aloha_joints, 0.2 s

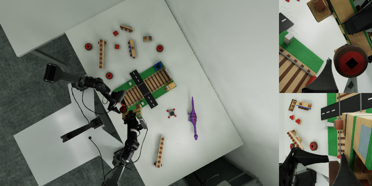R joints 34 69 -43 41 34 11, 216 -58 188, 31 66 -69, 4 -73 -68, 31. L joints -40 69 -40 -64 34 49, 173 8 188, 16 -80 -58, -74 -49 47, 67. Camera 294 -5 1331, 2 4 -100, 88 -47 0
[-0.698, 1.205, -0.691, -1.110, 0.588, 0.856, 0.67, 0.589, 1.201, -0.748, 0.724, 0.592, 0.190, 0.31]

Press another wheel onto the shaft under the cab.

[-0.557, 1.099, -0.713, -0.939, 0.764, 0.739, 0.68, 0.587, 1.204, -0.753, 0.726, 0.604, 0.191, 0.00]
